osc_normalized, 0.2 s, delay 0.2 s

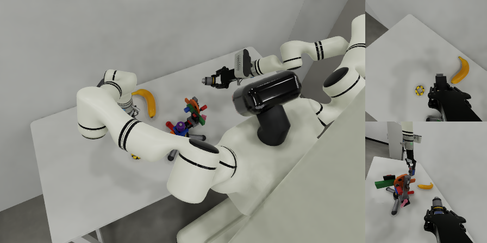R 411 -135 223, 59 49 -65, 80 -50 35, 35. L 454 243 153, 24 -4 -97, 56 -81 17, 35. Camera -176 348 1035, 48 -27 -83, -49 -87 0

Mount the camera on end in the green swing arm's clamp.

[0.041, 0.053, 0.085, -0.059, -0.178, 0.136, 0.99, -0.009, -0.044, 0.068, -0.070, 0.015, 0.215, 1.00]
